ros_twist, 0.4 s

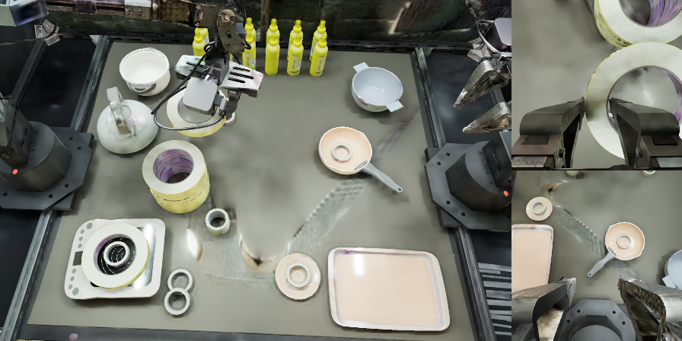R -3 -323 267, -2 51 -86, 100 4 0, 43. L 76 79 144, -15 8 -99, 21 98 4, 23. Camera -368 2 730, 48 0 -88, 4 -100 2

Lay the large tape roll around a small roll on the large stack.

right_twist: {linear: {x: 0.000, y: 0.000, z: 0.000}, angular: {x: 0.00, y: 0.00, z: 0.00}}
right_gripper: {position: 0.044}
left_twist: {linear: {x: -0.144, y: 0.084, z: -0.009}, angular: {x: -0.04, y: 0.10, z: 1.46}}
left_gripper: {position: 0.010}
